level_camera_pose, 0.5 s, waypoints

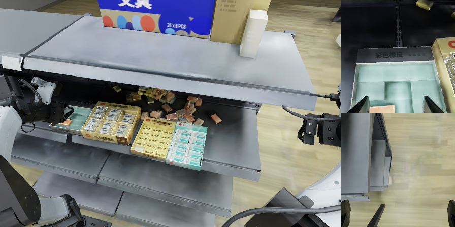R 374 371 275, 14 86 50, 97 -1 -25, 98. L -381 471 476, 19 63 75, 97 0 -24, 50. Camera 557, 0 72 69, 100 0 0
R593593319514586550597499475098 L405618369519563575597500476050

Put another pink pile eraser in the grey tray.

L456615377561543566573501432043
